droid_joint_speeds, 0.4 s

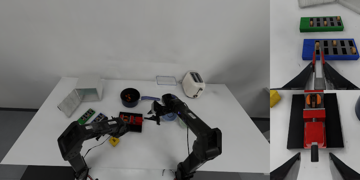R joints 15 95 77 -53 -40 -64, 323 -103 121, 4 69 -72, 100 -8 -2, 40. L joints -48 98 61 -78 -55 -121, 252 231 90, 44 73 -53, 85 -52 -1, 15. Camera -80 8 824, 68 -1 -73, 3 -100 3

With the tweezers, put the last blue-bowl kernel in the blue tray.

[-0.01, 0.00, 0.03, -0.04, 0.00, -0.02, 0.54, 0.00, 0.00, -0.01, 0.02, 0.00, 0.00, 1.00]
